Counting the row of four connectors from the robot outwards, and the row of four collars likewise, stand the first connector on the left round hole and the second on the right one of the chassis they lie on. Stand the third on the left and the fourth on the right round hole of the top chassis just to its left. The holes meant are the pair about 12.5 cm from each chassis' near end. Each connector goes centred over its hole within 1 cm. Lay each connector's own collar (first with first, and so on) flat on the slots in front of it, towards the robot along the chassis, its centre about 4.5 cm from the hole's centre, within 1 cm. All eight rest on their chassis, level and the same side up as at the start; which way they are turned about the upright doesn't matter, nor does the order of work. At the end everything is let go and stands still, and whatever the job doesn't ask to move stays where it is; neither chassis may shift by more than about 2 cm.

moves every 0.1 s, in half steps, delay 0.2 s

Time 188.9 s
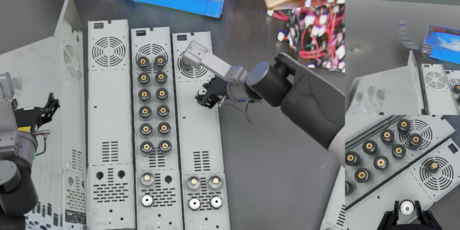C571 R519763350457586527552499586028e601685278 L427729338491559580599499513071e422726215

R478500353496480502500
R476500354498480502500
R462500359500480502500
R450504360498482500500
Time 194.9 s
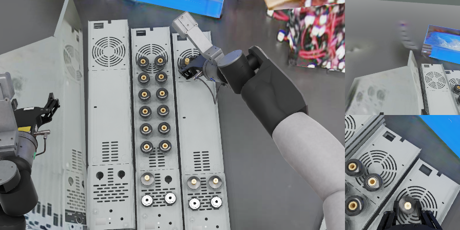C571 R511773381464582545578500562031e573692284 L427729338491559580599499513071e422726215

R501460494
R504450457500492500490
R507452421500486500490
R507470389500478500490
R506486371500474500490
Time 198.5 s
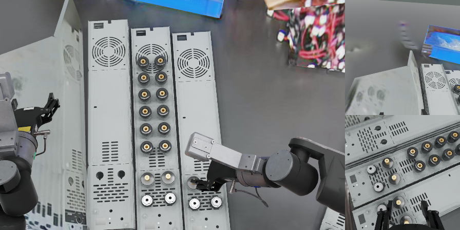C571 R522753308445581520535501594060e626687255 L427729338491559580599499513071e422726215

R574500515
R535498507
R515500505
hold
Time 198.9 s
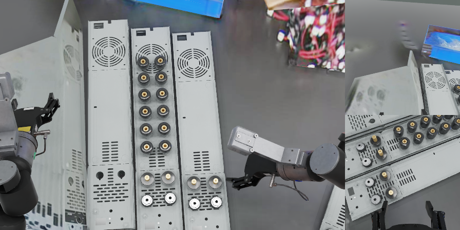C571 R538753310447582520536500593070e633681247 L427729338491559580599499513071e422726215

hold
hold
hold
hold
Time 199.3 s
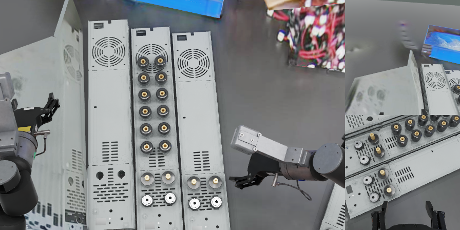C571 R538753310447582520536500593070e633680246 L427729338491559580599499513071e422726215

hold
hold
hold
hold
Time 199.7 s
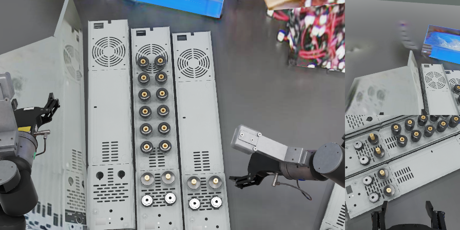C571 R538753310447582521536500593070e633680246 L427729338491559580599499513071e422726215

hold
hold
hold
hold
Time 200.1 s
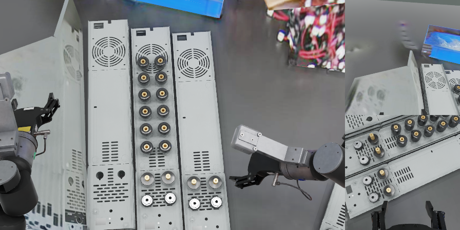C571 R538753310447582521536500593070e633680246 L427729338491559580599499513071e422726215

done
